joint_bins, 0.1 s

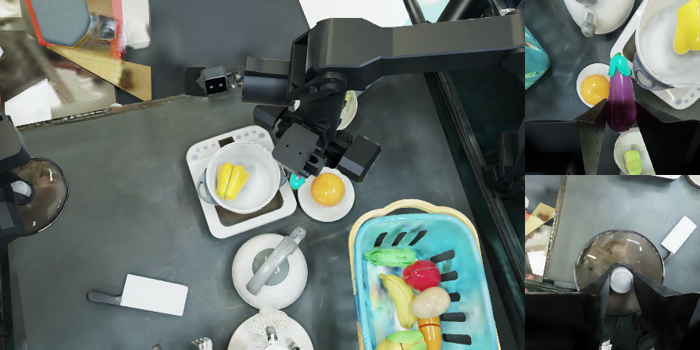R joints 36 69 69 -80 7 33, -139 -299 188, -4 22 -98, 97 22 1, 23. L joints -9 109 92 -73 -11 -61, -99 118 110, 18 -5 -98, -76 -64 -11, 27. Camera 119 -29 781, -30 9 -95, 27 96 1

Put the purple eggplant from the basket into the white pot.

128 128 128 128 128 128 50 129 131 134 126 128 133 70
